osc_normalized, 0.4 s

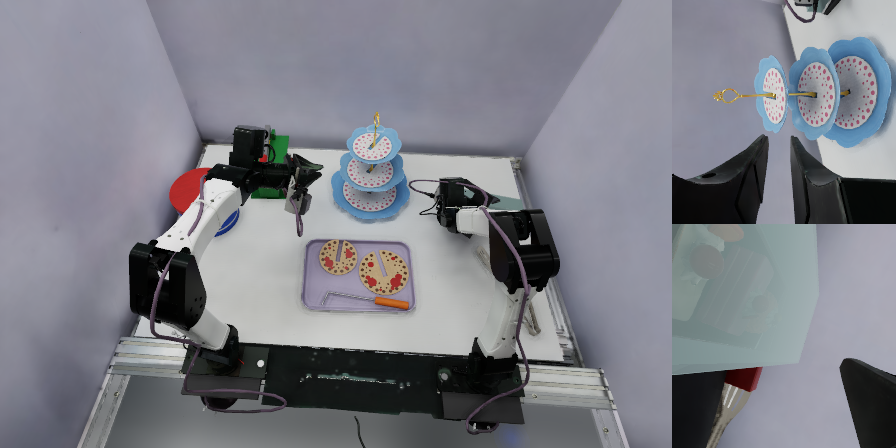R 449 -377 86, 59 -64 -48, 40 -29 87, 92. L 386 106 292, 26 -91 -31, -37 20 -91, 18. Camera -194 35 921, 56 3 -83, 6 -100 1

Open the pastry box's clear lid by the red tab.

[0.130, -0.035, 0.136, 0.086, 0.070, -0.002, -1.00, 0.000, 0.000, 0.000, 0.000, 0.000, 0.000, 0.61]
